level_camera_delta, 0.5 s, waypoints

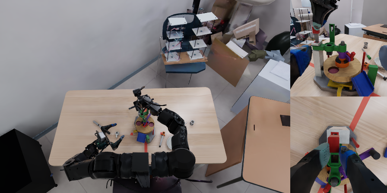R -58 1014 542, -17 93 33, 91 1 42, 14. L -178 1002 370, 81 -19 55, 56 -1 -83, 83. Camera 1224, -2 86 52, 100 2 0

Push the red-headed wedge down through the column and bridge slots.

R498518498500500500486 L500500500500500500501
